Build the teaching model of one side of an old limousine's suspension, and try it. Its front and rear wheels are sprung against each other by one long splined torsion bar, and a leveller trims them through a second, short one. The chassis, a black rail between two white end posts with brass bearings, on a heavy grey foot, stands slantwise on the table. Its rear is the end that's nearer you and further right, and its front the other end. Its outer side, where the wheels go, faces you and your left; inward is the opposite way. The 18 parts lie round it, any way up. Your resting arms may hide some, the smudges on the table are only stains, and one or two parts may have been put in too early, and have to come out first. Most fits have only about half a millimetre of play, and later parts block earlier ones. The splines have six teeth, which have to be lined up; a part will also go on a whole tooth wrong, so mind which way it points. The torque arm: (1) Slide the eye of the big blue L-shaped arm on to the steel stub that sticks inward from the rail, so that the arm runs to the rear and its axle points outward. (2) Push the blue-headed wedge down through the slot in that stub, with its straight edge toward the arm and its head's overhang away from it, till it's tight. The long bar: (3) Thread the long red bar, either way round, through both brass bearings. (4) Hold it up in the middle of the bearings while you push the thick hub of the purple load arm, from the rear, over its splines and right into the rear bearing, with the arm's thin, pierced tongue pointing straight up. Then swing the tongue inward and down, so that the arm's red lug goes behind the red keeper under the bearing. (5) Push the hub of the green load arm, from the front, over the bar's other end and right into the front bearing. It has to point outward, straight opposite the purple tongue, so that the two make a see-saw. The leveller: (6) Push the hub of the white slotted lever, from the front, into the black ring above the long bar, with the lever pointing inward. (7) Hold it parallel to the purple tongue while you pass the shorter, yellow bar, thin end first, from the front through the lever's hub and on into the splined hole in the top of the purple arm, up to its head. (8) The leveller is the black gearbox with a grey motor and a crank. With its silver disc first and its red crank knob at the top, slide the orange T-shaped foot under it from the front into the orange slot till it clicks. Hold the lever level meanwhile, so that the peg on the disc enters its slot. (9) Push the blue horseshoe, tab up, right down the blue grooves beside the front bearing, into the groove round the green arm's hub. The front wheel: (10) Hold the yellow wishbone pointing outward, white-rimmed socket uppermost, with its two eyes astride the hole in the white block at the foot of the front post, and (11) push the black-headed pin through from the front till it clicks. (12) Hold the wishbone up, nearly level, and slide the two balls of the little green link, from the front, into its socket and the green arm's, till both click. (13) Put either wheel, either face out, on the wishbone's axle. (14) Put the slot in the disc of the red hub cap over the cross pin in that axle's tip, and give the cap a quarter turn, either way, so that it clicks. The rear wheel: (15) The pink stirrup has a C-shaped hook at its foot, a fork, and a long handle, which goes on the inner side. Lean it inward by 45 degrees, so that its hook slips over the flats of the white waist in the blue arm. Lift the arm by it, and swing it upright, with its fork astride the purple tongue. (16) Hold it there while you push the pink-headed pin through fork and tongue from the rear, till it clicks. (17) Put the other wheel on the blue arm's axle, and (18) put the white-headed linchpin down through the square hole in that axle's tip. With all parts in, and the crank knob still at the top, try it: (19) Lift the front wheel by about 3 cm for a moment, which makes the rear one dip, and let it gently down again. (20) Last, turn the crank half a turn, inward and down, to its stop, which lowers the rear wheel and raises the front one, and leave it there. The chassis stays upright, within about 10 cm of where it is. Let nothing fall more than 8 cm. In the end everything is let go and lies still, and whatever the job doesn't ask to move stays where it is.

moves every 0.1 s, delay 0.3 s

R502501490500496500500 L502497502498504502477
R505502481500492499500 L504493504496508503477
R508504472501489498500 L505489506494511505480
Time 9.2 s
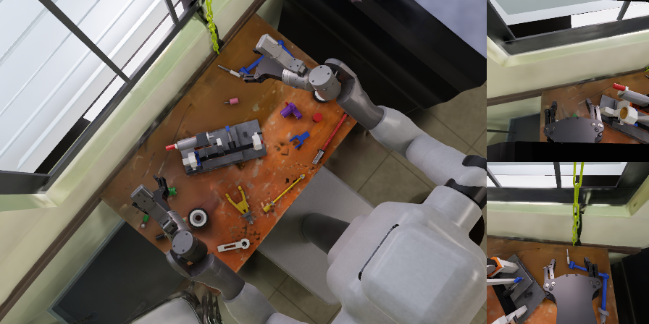C587 R505790337429559538549503587072e620778276 L434792249445560558573502568073e517779156

R509505467501486498500 L506487508493513506492
R507505475500490499500e524492511 L504491505494509504500
R508505476501490499494 L503493505494509505500e477482486
R509505469501487498494 L506495507493513505500e473477482
R508505473501489498500 L503496504494510505500
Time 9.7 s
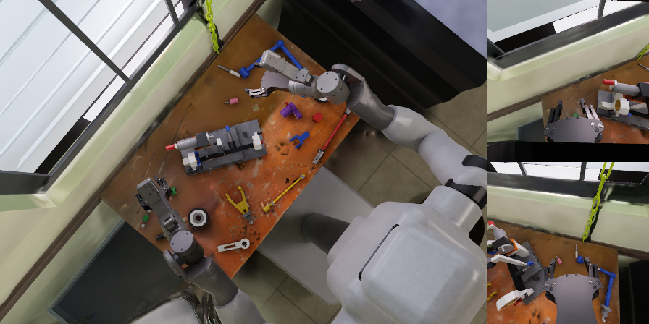C587 R508792324424560525532502595072e629775279 L436788252451562561583513554045e509773151

R507504473501489499495 L503497505495509505500
R509505467501487498495 L506499507493512505500
R508505473500490498500 L503499504494510505500e480478491
R508504473500489499495e515485514 L503498504494510505500e481477492
R509504467501486499495e516481517 L505500505493512505500
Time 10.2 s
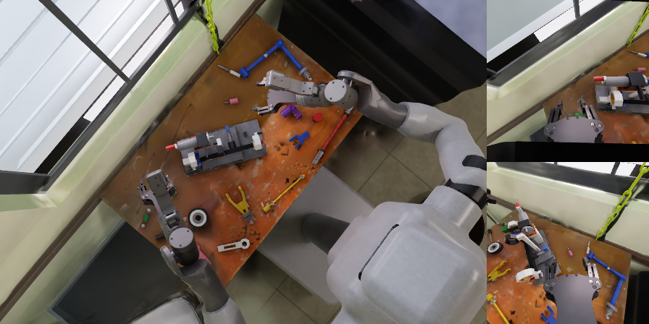C587 R512794309421561508511500599064e639770285 L440786255459565564591525533045e499764146

R509505474501489498500 L503498505494510505500
R508505473500489498500 L503499505494510505500
R508504468501487498500 L505499507493512505500
R507504474501489499500 L503499504495509504500
R506502476501490499500 L504498505494511505500
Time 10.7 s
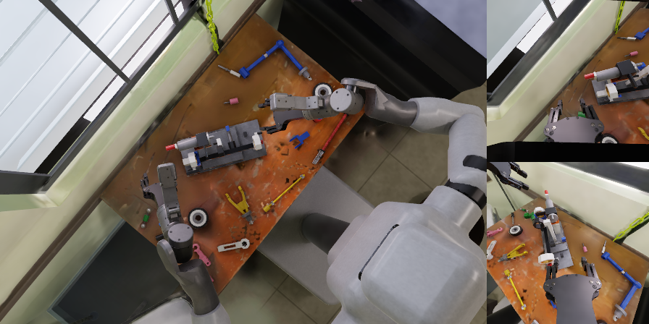C587 R516795295423563492490501600059e646764290 L443786258466569564593535512045e491754144

R508504474501489499500 L506500507492515506500
R504501483501493500500 L506498509491516507500
R502501496 L506498507491515507500
L506497508492515507500
L506498508491516507500
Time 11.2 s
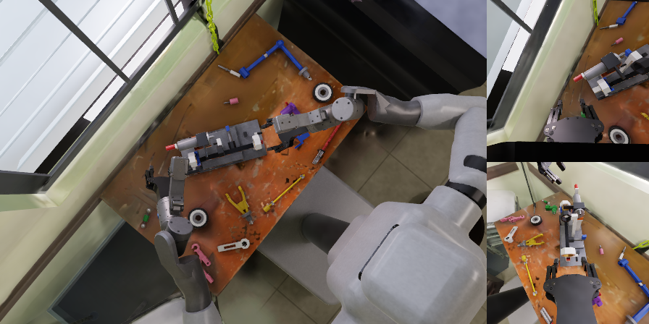C587 R519797282426564479473500596059e648760293 L446786262475574562589543484045e485745146

L507498509491516507500
L507497510492516507500
L507498509492516506500
L507498509491515506500
L507498509491515507500
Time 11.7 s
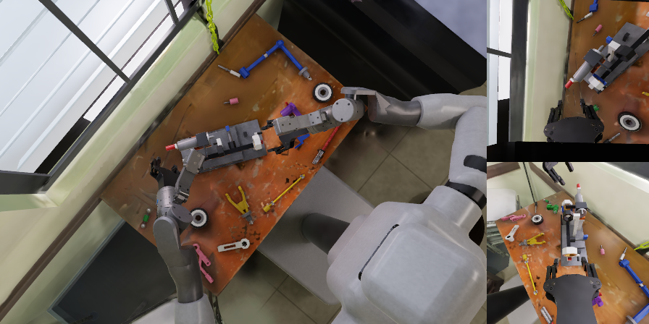C587 R519797282426564479473499596059e648760293 L450785266483581556574549453045e480737152

L508498510492516507500
L507500509491516507500
L507501509491516507500
L507503509493514505500
L505505507494511504500e498485515
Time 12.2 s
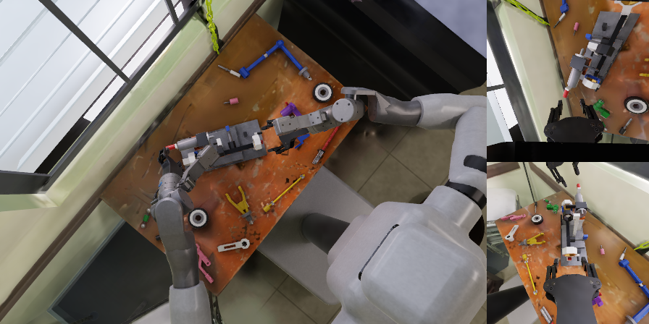C587 R519797282426564479473499596059e648760293 L454785270488588547550546427045e478730160

L503505504495508504500e498485512
L500502503496506504500
L502503503497506503500
L503505504497506503500
Re500497504 L503506503496506503500
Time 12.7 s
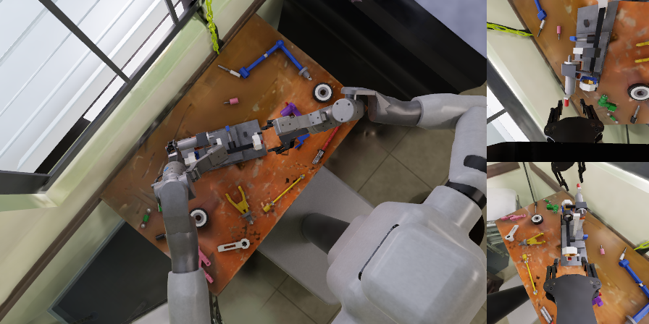C587 R519797282426564479473499596059e648760294 L457787273489591540531541414045e477725168

Re500496504 L503504503496505502500e500489509
L501501502498503501500e499489505
L497499501
hold
hold
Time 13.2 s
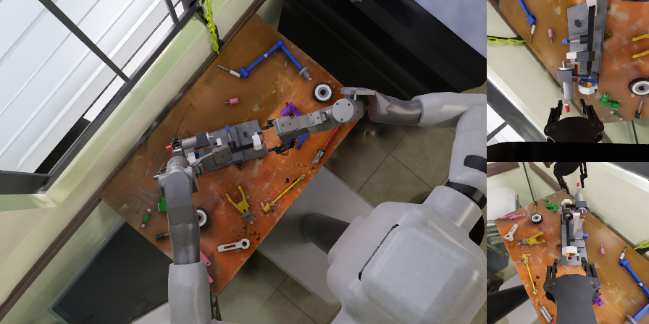C587 R519797282426565480473499596059e648759294 L459789275489593536522537410045e477723171

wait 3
R494505499 L500507503
R489509498 L499513506501499499500
R488509498 L499516505
R492506499 L500512502
R493505499 L500509502
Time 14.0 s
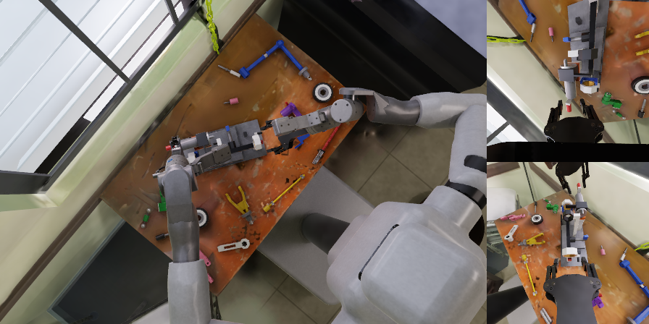C587 R517799282426564479472499596059e646760294 L458791277489592537522538410045e477722173

R494505499 L500509502e500497505
R494505499 L500509501e500496505
R494505499 L498507501
R494505499 L498507502
R494505499 L499508502
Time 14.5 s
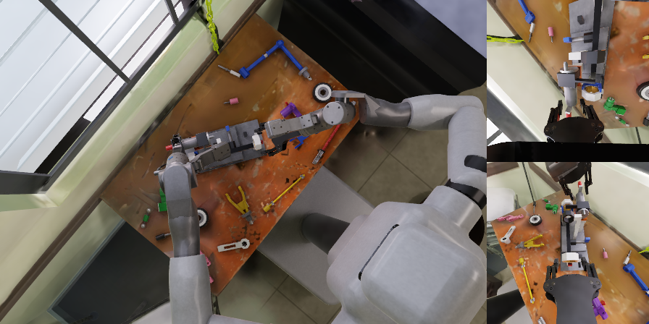C587 R514802281426564479472499596059e643762294 L458796278490593537522538410045e478724175

R496503500 L500506501
R498501500 L501503500
R500501500500500500460 L501502499499500499460
R500501500500500500460 L500502499499500499460
R500501500500500499460 L500501499500500500469
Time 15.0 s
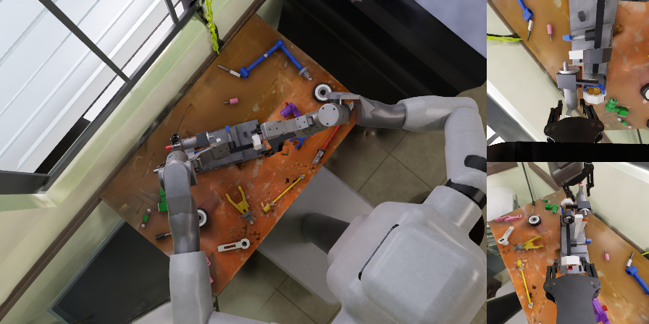C587 R512803280426564479472499596059e641763293 L457798279490592537522538410045e478724176

R500501500500500499460 L501501499500500500471
R500501500500500500460 L501501499500500500471
R500501500499500500460 L500501500500500500471
hold
hold
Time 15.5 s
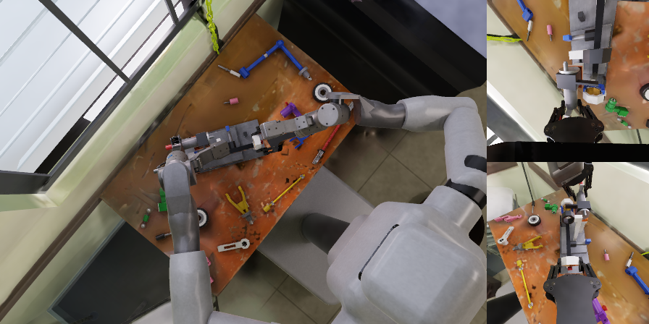C587 R511803280427565479472499596042e640764294 L457798279490593536523538410030e478724177

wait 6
R501501500 L499501499
R501502500 L497500498
R501502501 L495500497500499501490
R502503501 L494500496
R502503501 L494500497
R501502501 L494500497
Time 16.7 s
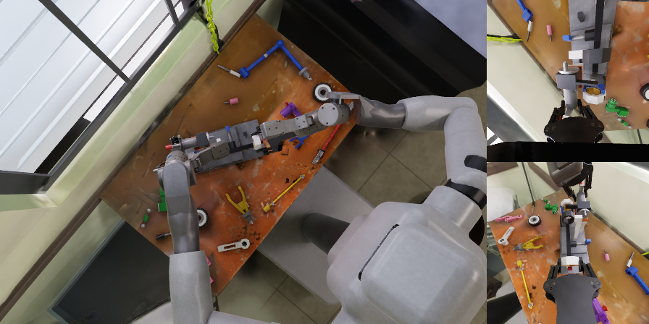C587 R511803280426564479472500596042e640764293 L457798279490593536522538410030e478724176

R501502501 L494500497
R502503501 L495500497
R502503501 L495500497
R501502501 L494500497
R501502501 L494500497
R502503501 L495500497
R502503501 L495500497
R501502501 L494500497
R501502501 L494500497
R502503501 L495500497
R502503501 L495500497
R502503501 L493499496
R502503501 L492498496499498501490
R502503501 L492499496
R502503501501500498490 L491500496
R502504501 L490500495
R502504502 L490501494499497501490
R503504502 L490500495499497501490
R503504502 L490499495
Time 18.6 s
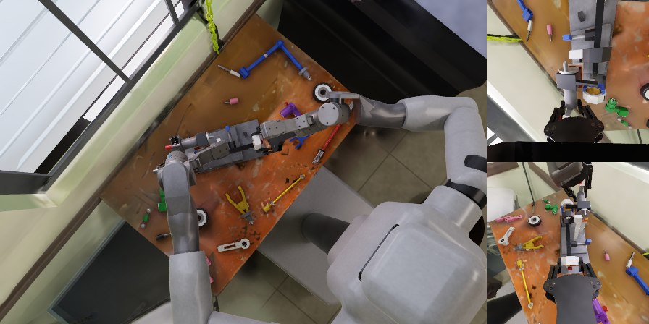C587 R511803280426564479472500596042e641763294 L457798279490593537522538410030e478724176

R503504502 L490499495
R503504502 L490499495
R503504502 L490499495
R503504502 L490499495
R503504502 L490499495
R503504502 L490499495
R503504502 L490499495
R503504502 L490499495
R503504502 L490499495
R503504502 L490499495
R503504502 L490499495
R503504502 L490499495
R503504502 L490499495
R503504502 L490498495
R503505502 L490498495
R503505502 L489497495
R503505502 L489497495500498502490
R503505502 L489496494500498502490
R503505502 L489496494499497502490
R503505502 L492497495
R503505502 L495497496
R503505502 L494498495
R503505502 L494498495
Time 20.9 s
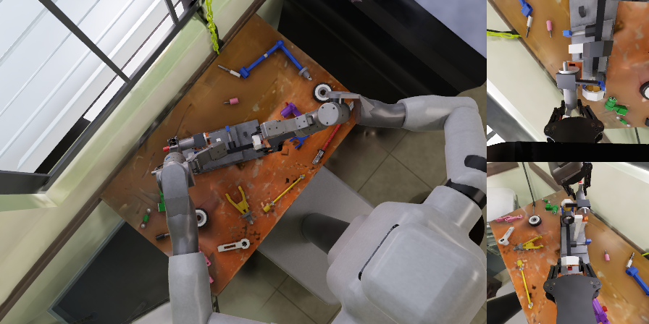C587 R511803280426564479472500596042e641763294 L455798278489593536524538411030e478724176

R503505502 L494499496
R503505502 L494499496
R503505502 L494499497
R503505502 L494499497
R503505502 L494499497e499493500
R503505502 L496498498e499493500
R503505502 L496498498
R503505502 L497499498
R503505502 L497499498
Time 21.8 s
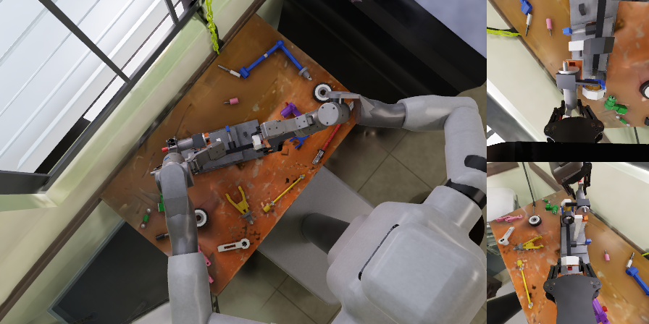C587 R511803280426564479472500596042e641763294 L454798278488593536524538411030e478723176

R503505502 L497498498
R503505502 L497498498
R503505502 L497499498
R503505502 L498499498
R503505502 L498498498
R503505502 L498498498
R503505502 L498499498
R503505502 L498499498
R503504502 L495499499500501500490
R503504502 L493500499500502499490
R503504502 L490500498
R502504502 L489500497
R502503501 L488500496
R502503501 L488500496
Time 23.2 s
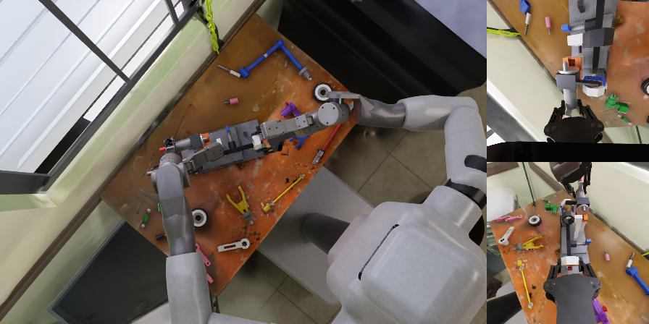C587 R511803280426564479472500596042e641763294 L452798277489593536523538410030e478722176

R502503501 L488499496
R502503501 L489499497
R502503501 L492499497
R502503501 L494499498
R501502501 L493499499
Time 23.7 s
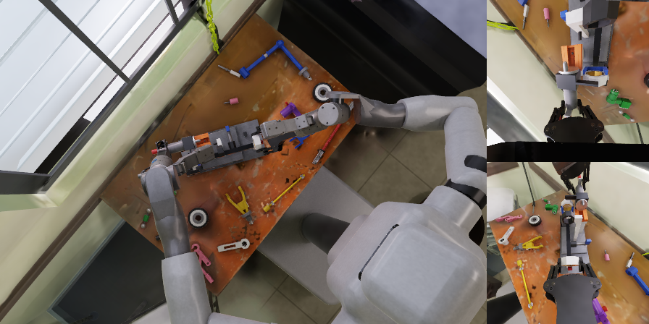C587 R511803280426564479472500596042e640763294 L446798276489593536523537410030e478722176

R501502501 L492499498
R501502501 L493499499500501500490
R501502500 L496499499
L498498500
hold
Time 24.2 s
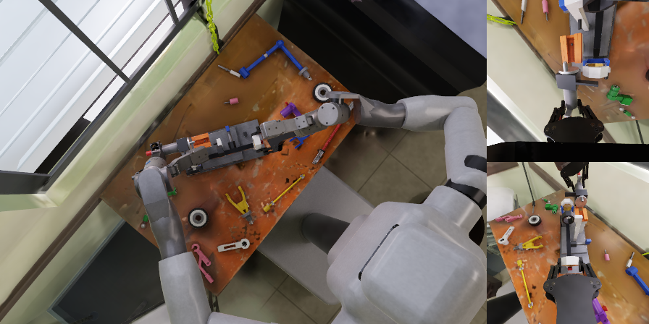C587 R511803280427565479472500596042e640763294 L443799275490593536522537410030e478722177

hold
hold
hold
hold
hold
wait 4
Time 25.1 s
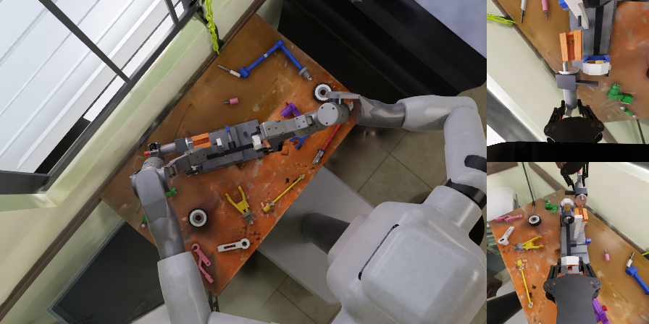C587 R511803280427565479472500596042e640763294 L442798275490593536522537410030e478723176

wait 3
R501501500500500500516 L494501494500495500490
R501501500500500500516 L488501488501491500490
R501501500500500500513 L481510481501487500490
R499498500 L479519479500485499490
R498498500 L485518483500489499490
R498498499 L485520485500490500490
R498497499 L483525483500488500490
R498496499 L482529481500487499490
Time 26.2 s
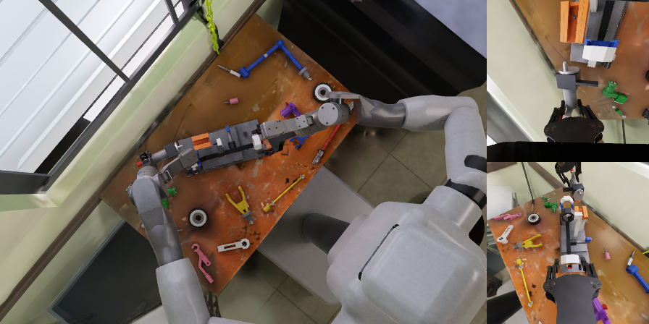C587 R512805281427566479472500596056e641763294 L434803267483593534540538416030e478725173

R506489501 L485531483499489499490
R514482503 L487533486499491500490
R513484503 L493526492500494500490
R513489508503495500500 L497522494500497499490
R515492514507490499500 L498519498
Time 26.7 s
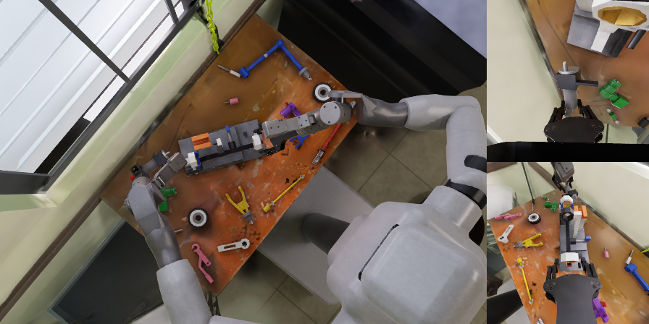C587 R515802282427566479472500596056e643761295 L426816260477593530555538426030e479730173

R511496522510487499493 L500519499
R507503522511485498493 L500517499
R505505523511485497486 L501511499
R505504522511485497489 L500505498
R505503522511485498484
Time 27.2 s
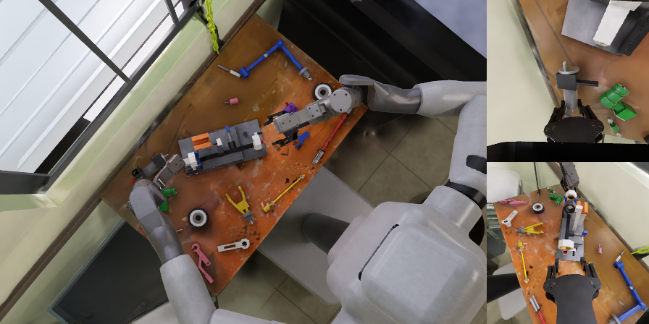C587 R523801289434571475455490589051e646751302 L425825259477593529557537427030e480735175

R505503521511485498489
R505504521511485498491
R504504521510485498495
R504505521510485497500
R504504521510485497500
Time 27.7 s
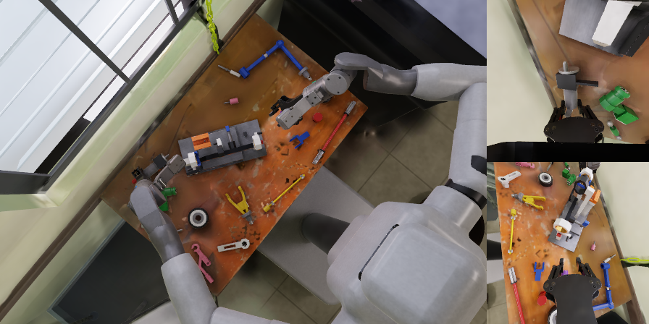C587 R527805300446580473431477569031e642744309 L425826258477593529557537427030e481735176

R504504519510484498500
R504504520510484498500
R504504519510485498500
R503504519510485498500
R504505519510484497500
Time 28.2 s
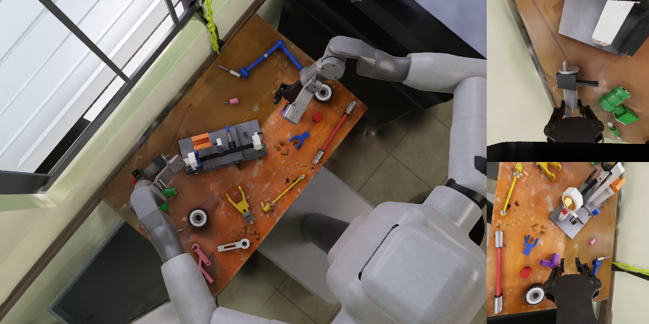C587 R532809312460588476414472542028e636742312 L425826258477593529557537427030e481736176

R504505519510484498500e489488508
R504505519510485498500e491487508
R506505522511485497500
R505504520511484497500
R504505518510484497500
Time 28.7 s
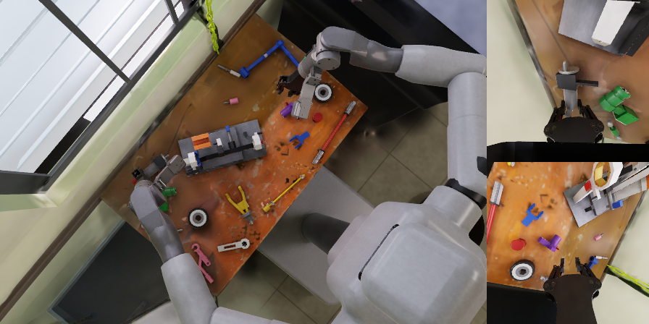C587 R535813323471594483405472511028e631739314 L425826258477593529557537427030e481736176

R504505518510484497500
R504505519510484497500e493491504
R504505518510485498500e494490504
R505505520510485497500
R506506520510484497500
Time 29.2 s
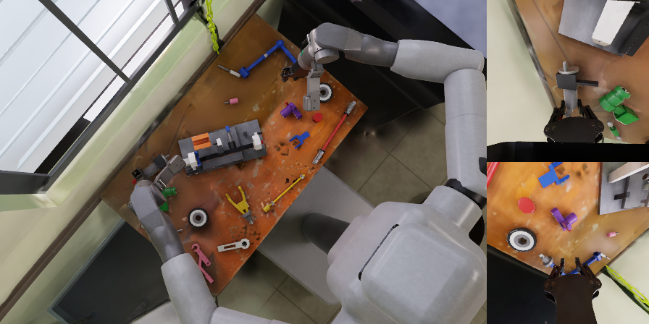C587 R539817334480598495405480478028e628736316 L425826258477593529557537427030e481736176

R503505518509485498500
R502503508505491498500
R501502507504492499500
R500503508505490499500
R502503508505492498500
